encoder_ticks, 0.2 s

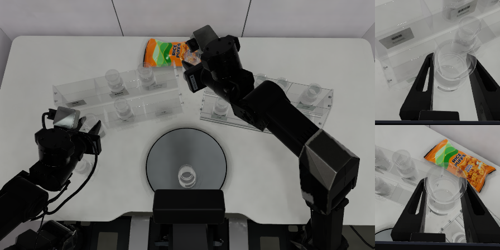R joints 43 117 -116 29 -6 4, 395 2 248, 70 50 -51, 57 -82 -1, 36. L joints -26 68 -31 -5 12 -8, 273 251 148, 84 -17 -51, -19 -98 2, 37. Camera 0 -1 865, 36 2 -93, 3 -100 -1
2536,3379,734,2382,1978,2098,36,1748,2817,1693,1987,2181,1954,37

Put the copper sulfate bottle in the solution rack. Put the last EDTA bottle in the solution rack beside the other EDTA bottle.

2532,3534,505,2443,2082,2037,20,1911,2834,1697,1944,2096,2001,20
